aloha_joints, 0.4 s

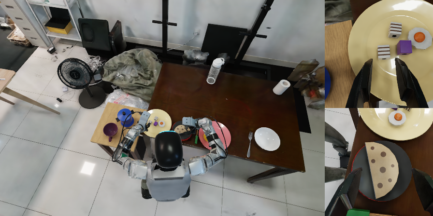R joints -38 -56 19 6 11 15 71, 300 -140 94, 19 66 -73, 98 -15 12, 76. L joints -42 42 -25 0 -46 51 -4, 361 108 64, 62 -40 -68, -54 -84 0, 32. Camera -149 32 1163, 49 -3 -87, -6 -100 0
[-0.730, 0.741, -0.440, 0.000, -0.798, 0.896, -0.076, 0.40, -0.668, -0.978, 0.334, 0.110, 0.198, 0.257, 1.244, 0.96]

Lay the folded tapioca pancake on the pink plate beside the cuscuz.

[-0.730, 0.741, -0.440, 0.002, -0.798, 0.896, -0.075, 0.40, -0.742, -0.965, 0.375, 0.221, 0.219, 0.339, 1.315, 0.96]
